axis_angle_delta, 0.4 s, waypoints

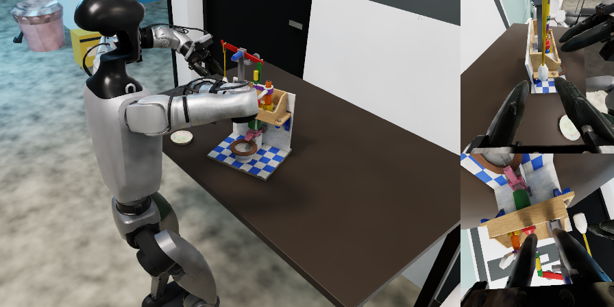R 327 2 210, 82 27 -51, -25 96 11, 25. L 345 131 218, 33 -79 -52, -93 -37 -2, 40. Camera -293 -829 783, 47 65 -60, 81 -58 0

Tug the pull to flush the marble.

right position: -1.6 -1.3 -0.5; rotation: 0.68 0.43 -0.60 34.4; gripper: 2.4
left position: 0.1 -0.1 0.3; rotation: -0.76 -0.12 0.64 0.9; gripper: 4.1
